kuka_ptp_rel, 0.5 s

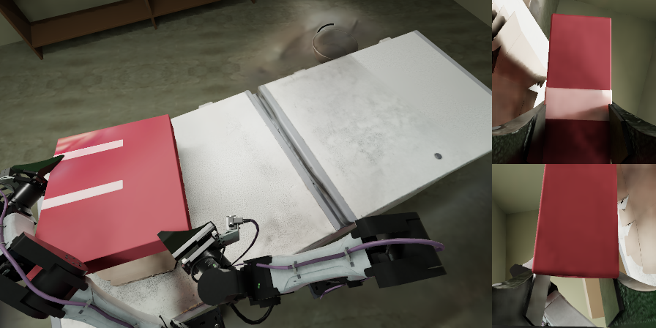R joints 78 90 44 31 54 108, 204 165 202, 91 38 -16, -18 1 -98, 53. L joints 35 140 106 2 70 -70, 539 404 136, 79 -59 -18, 25 4 97, 54. Camera 31 49 793, 43 -17 -89, -37 -93 0

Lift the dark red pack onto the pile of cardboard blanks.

R: PTP_REL {A1 0.04, A2 -0.04, A3 0.12, A4 -0.38, A5 -0.10, A6 0.03}
R: GRIP(18.4)
L: PTP_REL {A1 0.00, A2 -0.21, A3 -0.63, A4 0.98, A5 -0.02, A6 -0.48}
L: GRIP(11.6)
